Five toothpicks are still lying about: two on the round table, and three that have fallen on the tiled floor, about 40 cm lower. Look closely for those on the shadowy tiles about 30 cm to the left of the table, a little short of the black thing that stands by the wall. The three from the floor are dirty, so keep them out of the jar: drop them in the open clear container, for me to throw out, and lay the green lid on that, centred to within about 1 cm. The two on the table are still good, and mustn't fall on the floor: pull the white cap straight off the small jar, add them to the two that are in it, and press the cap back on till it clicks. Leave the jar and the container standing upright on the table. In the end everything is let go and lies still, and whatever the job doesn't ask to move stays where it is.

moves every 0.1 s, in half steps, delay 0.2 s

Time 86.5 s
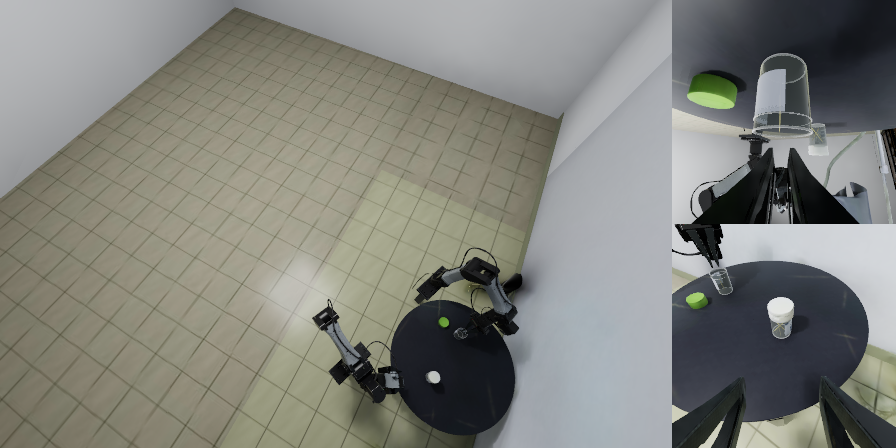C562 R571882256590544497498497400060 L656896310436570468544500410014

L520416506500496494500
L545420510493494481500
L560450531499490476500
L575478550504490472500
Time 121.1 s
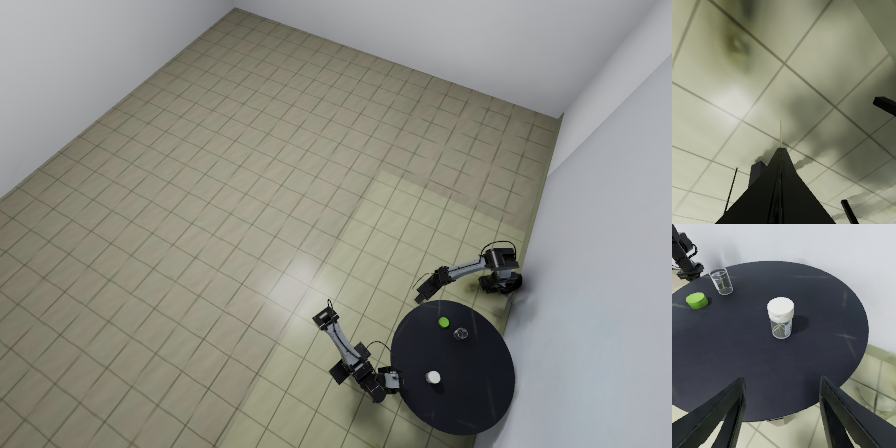C562 R571882256590544497499497400060 L713943372496599489517490402000

L448378422488476517500
L448378422487476515500
L454378420488476514500
L460374417488476511500
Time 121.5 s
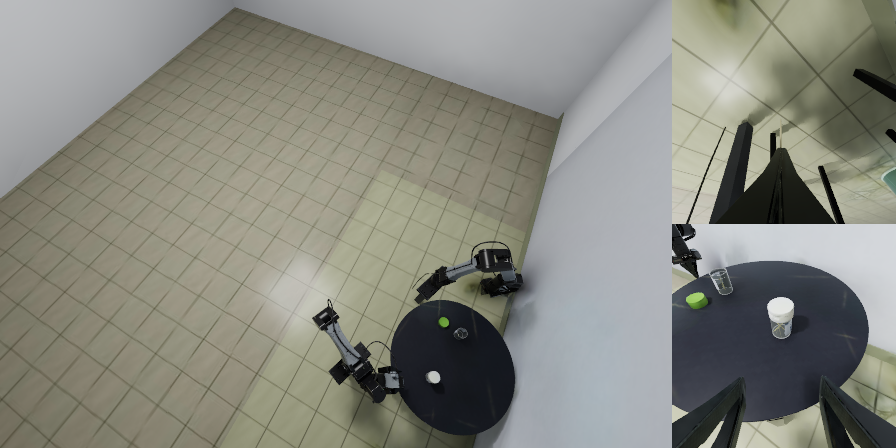C562 R571882256590544497499497400060 L700923361481597485527490404000

L461374416487476510500
L457374417486476511500
L451378417486476511500
L447378412484478512500
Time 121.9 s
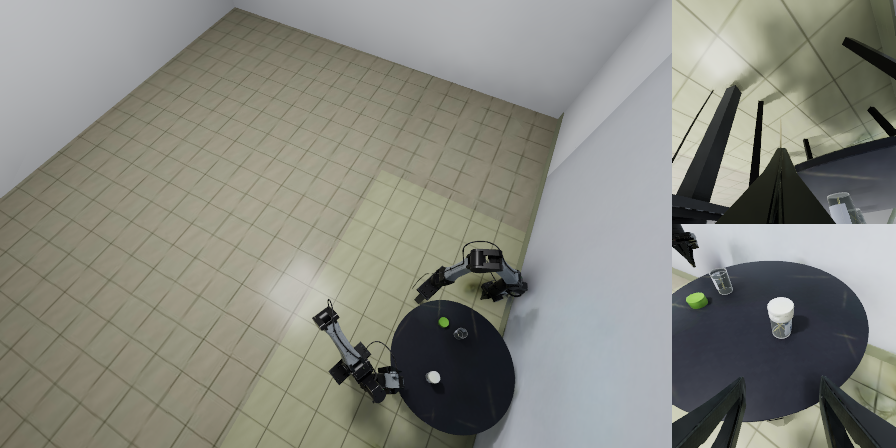C562 R571882256590544497499497400060 L692906350472594480535491407000

L439382409484478515500
L433386406484476518500
L436406412484478518500
L440422419485478519500
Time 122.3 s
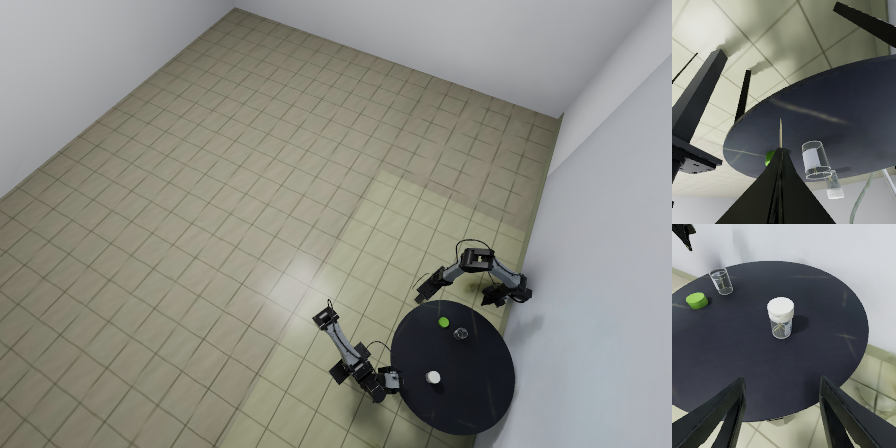C562 R571882256590544497499497400060 L683891339466591475540490409000

L441432426485480522500
L455444447488482517500
L450450445490484518500
L444452438490484521500
